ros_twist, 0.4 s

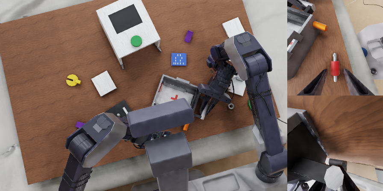R 207 -209 66, -63 60 -48, -56 -79 -25, 15. L 161 -19 61, -9 -24 -97, -97 23 3, 37. Camera 136 39 1342, 15 -4 -99, -28 -96 0

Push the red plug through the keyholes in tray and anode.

right_twist: {linear: {x: 0.000, y: 0.000, z: 0.000}, angular: {x: 0.00, y: 0.00, z: 0.00}}
right_gripper: {position: 0.000}
left_twist: {linear: {x: -0.004, y: -0.006, z: -0.025}, angular: {x: 0.00, y: 0.00, z: 0.00}}
left_gripper: {position: 0.038}
